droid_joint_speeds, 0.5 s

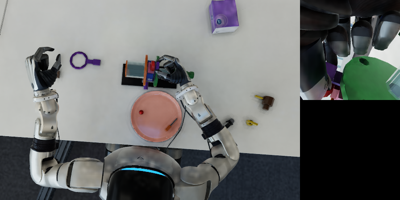R joints -25 -42 42 -7 34 14 -9, 333 -9 160, -2 99 -16, -100 -2 2, 21, tips -11 -81 123, -12 -114 123, -1 -82 78, 13 -84 74, 29 -88 66. L joints 18 52 21 -23 -15 11 17, 306 279 266, 79 -61 4, 49 66 57, 16, tips 22 76 131, 19 104 130, 20 80 83, 32 82 74, 44 86 63. Camera 132 -11 899, 12 2 -99, 13 -99 0

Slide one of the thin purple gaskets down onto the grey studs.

[0.00, 0.00, 0.01, 0.04, -0.03, -0.06, 0.04, 1.00, 0.000, 0.000, 0.000, 0.000, 0.000, 0.000, 0.000, 0.000, 0.000, 0.000, 0.000, 0.000, 0.000, 0.000, 0.000, 0.00, 0.00, 0.00, 0.00, 0.00, 0.00, 0.00, 0.78, 0.000, 0.000, 0.000, 0.000, 0.000, 0.000, 0.000, 0.000, 0.000, 0.000, 0.000, 0.000, 0.000, 0.000, 0.000]
